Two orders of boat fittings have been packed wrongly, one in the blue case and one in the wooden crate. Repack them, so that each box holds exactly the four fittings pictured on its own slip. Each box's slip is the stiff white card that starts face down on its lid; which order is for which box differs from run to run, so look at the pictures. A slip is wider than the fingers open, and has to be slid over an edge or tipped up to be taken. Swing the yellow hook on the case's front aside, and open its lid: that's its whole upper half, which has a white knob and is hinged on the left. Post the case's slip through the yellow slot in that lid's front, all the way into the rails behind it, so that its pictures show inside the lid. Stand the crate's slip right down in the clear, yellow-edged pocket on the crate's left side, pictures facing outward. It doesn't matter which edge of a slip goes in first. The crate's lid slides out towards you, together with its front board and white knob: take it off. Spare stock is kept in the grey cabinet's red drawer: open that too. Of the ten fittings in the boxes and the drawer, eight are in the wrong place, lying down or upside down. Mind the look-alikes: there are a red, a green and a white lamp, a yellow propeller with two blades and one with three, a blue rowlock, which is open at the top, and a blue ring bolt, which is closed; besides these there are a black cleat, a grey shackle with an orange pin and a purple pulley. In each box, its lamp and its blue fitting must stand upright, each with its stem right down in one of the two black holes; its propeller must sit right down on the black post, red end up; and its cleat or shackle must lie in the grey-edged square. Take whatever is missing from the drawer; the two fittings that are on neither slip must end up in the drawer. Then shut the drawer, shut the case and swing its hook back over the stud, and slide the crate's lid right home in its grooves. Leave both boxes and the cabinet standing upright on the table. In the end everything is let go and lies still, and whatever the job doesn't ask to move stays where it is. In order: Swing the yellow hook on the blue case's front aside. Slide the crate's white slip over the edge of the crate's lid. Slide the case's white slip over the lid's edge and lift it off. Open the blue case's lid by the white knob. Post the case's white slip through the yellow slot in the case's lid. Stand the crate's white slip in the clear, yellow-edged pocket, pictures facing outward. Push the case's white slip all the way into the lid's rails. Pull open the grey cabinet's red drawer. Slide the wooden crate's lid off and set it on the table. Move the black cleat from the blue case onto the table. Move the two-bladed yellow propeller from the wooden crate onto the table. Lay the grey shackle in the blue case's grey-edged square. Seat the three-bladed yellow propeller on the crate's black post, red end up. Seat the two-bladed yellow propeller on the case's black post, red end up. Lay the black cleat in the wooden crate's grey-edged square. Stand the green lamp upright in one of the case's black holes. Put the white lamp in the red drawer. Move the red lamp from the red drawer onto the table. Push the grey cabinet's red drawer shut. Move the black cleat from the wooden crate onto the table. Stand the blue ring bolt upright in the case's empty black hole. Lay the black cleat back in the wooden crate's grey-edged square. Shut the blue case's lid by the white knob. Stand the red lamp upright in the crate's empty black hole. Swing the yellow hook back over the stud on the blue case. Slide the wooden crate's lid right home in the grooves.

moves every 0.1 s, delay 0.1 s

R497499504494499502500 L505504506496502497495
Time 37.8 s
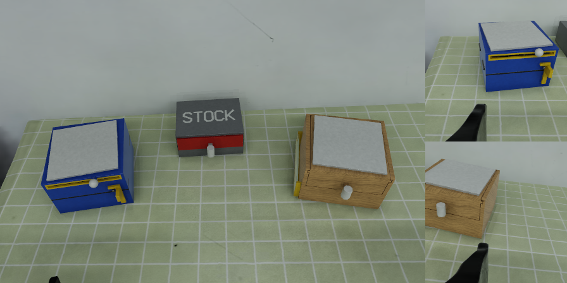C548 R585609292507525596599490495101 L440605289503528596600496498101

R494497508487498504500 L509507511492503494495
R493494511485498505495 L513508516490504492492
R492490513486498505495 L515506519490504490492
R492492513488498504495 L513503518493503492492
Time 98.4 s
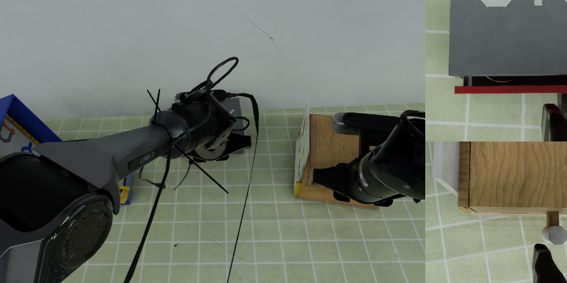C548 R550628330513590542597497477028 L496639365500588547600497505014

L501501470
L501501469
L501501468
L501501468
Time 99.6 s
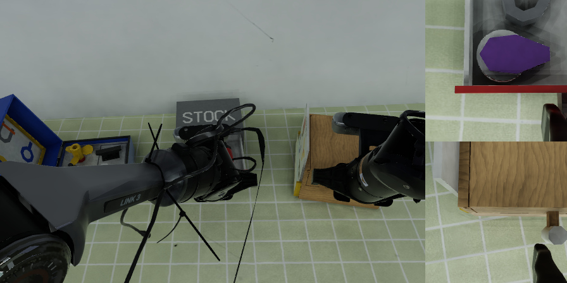C548 R550628330513590542597497477028 L497639345500588547600498505014

hold
hold
L500500499499500500517
L500500499499500500517
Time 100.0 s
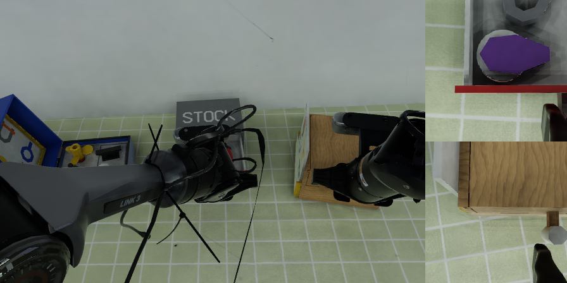C548 R550628330513590542597497477028 L497639344500588547600498505017

L500500499499500500509
hold
hold
hold
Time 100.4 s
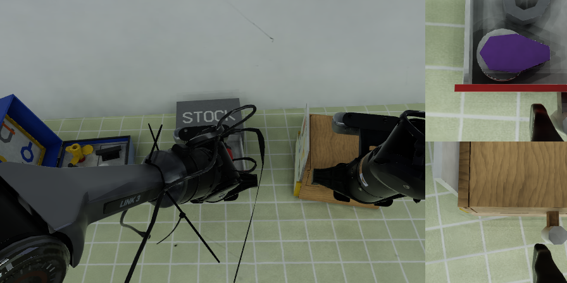C548 R550628330513590542597497477028 L497639344500588547600497505030

L499492496
L499483491
L500478488
L499480486
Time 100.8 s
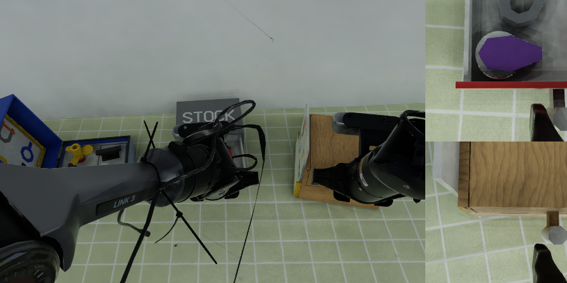C548 R550628330513590542597497477028 L498637344501588547600496505030

L499489490
L498497494
L508494505504506502500
L518487515509512502500
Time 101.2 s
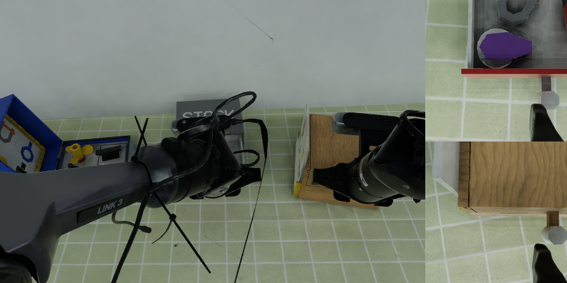C548 R550628330513590542597497477028 L498631341501588548600496505030

L523483520512514501500
L525482524512514500500
L518490517508509499500
L511497510504506500500
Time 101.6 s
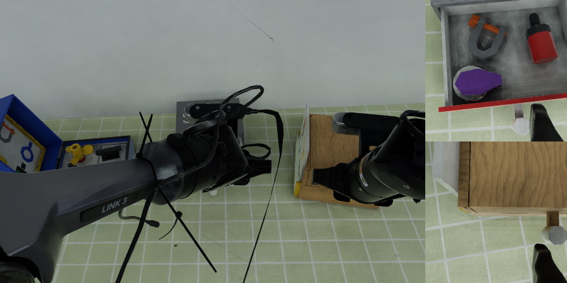C548 R550628330513590542597497477028 L504625346507583556600497493030

L505501505502503501500
L503502503
L503502503
L503502503
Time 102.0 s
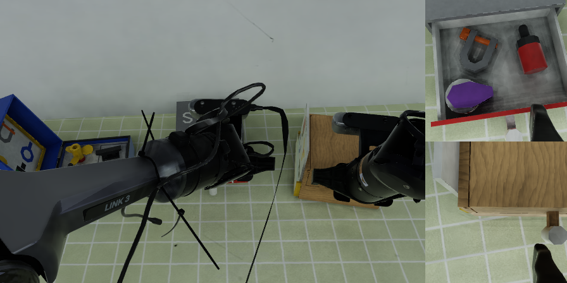C548 R550628330513590542597497477028 L505625347508582557599497490030

L503501502
L503500502
L502500501
hold
